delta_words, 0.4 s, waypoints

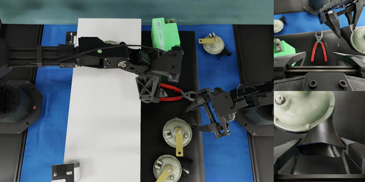R 165 674 99, -81 52 -27, -30 2 95, 48. L 90 622 208, 61 79 -9, -14 0 -99, 68. Camera 811, 0 96 28, 100 0 0

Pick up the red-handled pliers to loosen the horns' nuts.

R left 31 up 113 near 8 tipaway 1 cw 3 tipleft 2 close 44 L right 0
